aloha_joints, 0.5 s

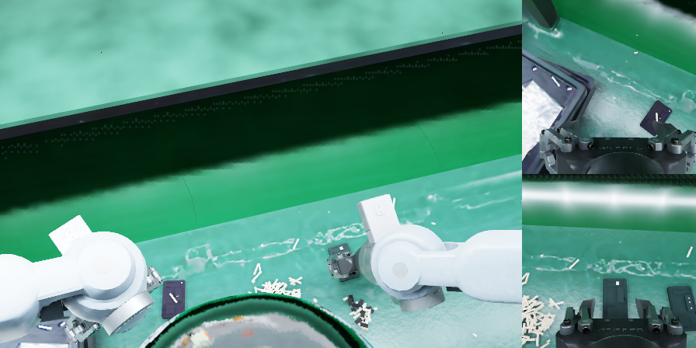R joints 21 23 -86 124 116 -14 52, 398 -230 38, 42 5 -91, 11 -99 0, 56. L joints -33 -42 78 -128 -160 -22 -81, 354 157 122, 22 12 -97, 46 -89 0, 101. Camera 14 3 1021, 51 -10 -85, -20 -98 0
[-0.579, -0.733, 1.353, -2.239, -2.789, -0.383, -1.419, 0.98, 0.362, 0.397, -1.499, 2.166, 2.029, -0.249, 0.900, 0.54]

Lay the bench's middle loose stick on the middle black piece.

[-0.580, -0.736, 1.355, -2.239, -2.790, -0.385, -1.416, 1.00, 0.345, 0.548, -1.430, 2.109, 2.251, -0.097, 1.070, 0.18]
